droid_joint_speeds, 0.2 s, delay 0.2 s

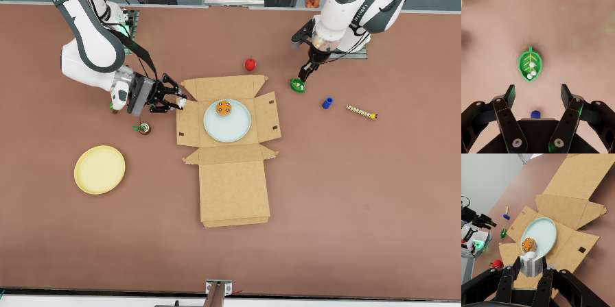R joints 22 8 8 -142 93 138 -89, 389 -153 140, 0 79 -61, 61 -49 -62, 41. L joints -42 -16 1 -172 2 156 89, 231 318 87, -1 0 -100, -73 68 1, 72. Camera 838 29 927, -32 -1 -95, -2 100 0

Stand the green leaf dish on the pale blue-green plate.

[0.00, 0.00, 0.00, 0.00, 0.01, 0.00, 0.00, 0.69, 0.00, 0.00, 0.00, 0.00, 0.00, 0.00, 0.00, 0.19]
